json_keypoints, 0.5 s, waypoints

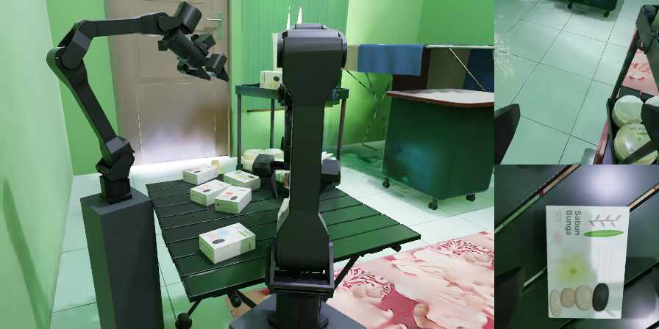R 247 -100 61, 11 8 -99, 53 -85 -1, 86. L 353 311 297, 80 0 -60, 1 -100 1, 85. Camera -328 -551 373, 65 69 -31, 73 -69 0
{"right": {"points": [233.3, -110.0, 179.8, 218.7, -55.5, 61.4, 275.3, -145.1, 60.6]}, "left": {"points": [257.4, 311.0, 368.9, 354.0, 259.0, 297.4, 352.8, 363.9, 296.5]}}

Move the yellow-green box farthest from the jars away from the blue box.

{"right": {"points": [234.3, -107.6, 139.4, 220.1, -54.0, 20.6, 277.5, -142.6, 20.7]}, "left": {"points": [257.3, 310.9, 368.8, 354.1, 258.9, 297.5, 352.9, 363.8, 296.5]}}
